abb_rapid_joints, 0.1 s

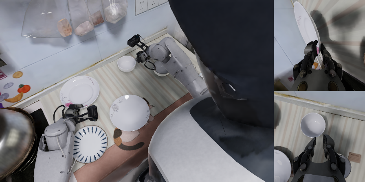R joints -56 -82 83 -88 -78 -6 69, 591 -203 110, 66 16 -73, 25 -97 1, 22. L joints 66 -44 -58 -95 137 -29 8, 519 225 77, 68 -43 -59, -50 31 -81, 7. Camera 44 193 815, 44 -31 -84, -58 -81 0
T_ROB_R: MoveAbsJ [-55.8,-81.7,82.6,-88.2,-78.0,-6.1,69.4], vmax, fine, tool0;
T_ROB_R: g_MoveTo 22.5;
T_ROB_L: MoveAbsJ [66.3,-43.8,-58.0,-95.0,137.4,-29.0,8.5], vmax, fine, tool0;
T_ROB_L: g_MoveTo 7.3;

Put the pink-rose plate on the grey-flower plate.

T_ROB_R: MoveAbsJ [-48.9,-84.3,84.7,-79.1,-77.6,-1.8,71.0], vmax, fine, tool0;
T_ROB_R: g_MoveTo 22.9;
T_ROB_L: g_MoveTo 0.0;
